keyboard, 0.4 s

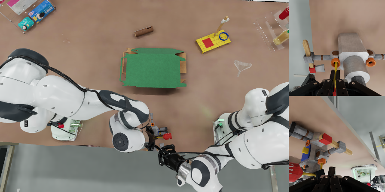R 81 977 -29, -64 59 49, -61 0 -79, 0. L 68 982 23, 44 90 7, -10 -3 99, 6. Camera 1114, 1 96 26, 100 -1 0

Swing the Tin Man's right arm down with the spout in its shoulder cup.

L> f4 x5
